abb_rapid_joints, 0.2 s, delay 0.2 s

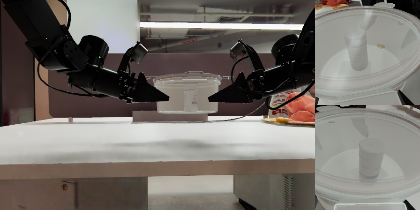R joints 3 111 61 11 -64 -36, 431 -143 102, 32 90 -29, 94 -34 -1, 88. L joints -21 119 72 19 50 22, 437 -5 105, 25 -92 -30, -96 -26 2, 88. Camera -31 -19 95, 100 3 -1, 3 -100 -1
T_ROB_R: MoveAbsJ [2.9,110.7,61.2,10.8,-63.7,-36.4], vmax, fine, tool0;
T_ROB_R: g_MoveTo 87.8;
T_ROB_L: MoveAbsJ [-21.0,118.6,72.2,19.5,50.1,21.9], vmax, fine, tool0;
T_ROB_L: g_MoveTo 87.8;

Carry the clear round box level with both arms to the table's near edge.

T_ROB_R: MoveAbsJ [8.2,102.5,49.2,21.5,-61.9,-30.6], vmax, fine, tool0;
T_ROB_L: MoveAbsJ [-21.2,109.0,58.3,25.8,51.5,22.1], vmax, fine, tool0;
